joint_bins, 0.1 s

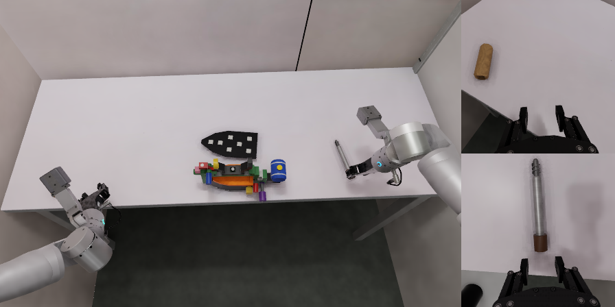R joints 73 53 -83 -71 103 66 -19, 511 -357 56, 19 4 -98, 19 -98 0, 37. L joints -90 67 130 -116 -116 -35 58, 453 375 74, 71 35 -61, 55 -82 16, 39. Camera 147 -7 867, 47 1 -88, 0 -100 -1

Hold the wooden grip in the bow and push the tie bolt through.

128 128 128 128 128 128 128 128 139 133 123 138 137 132 122 141
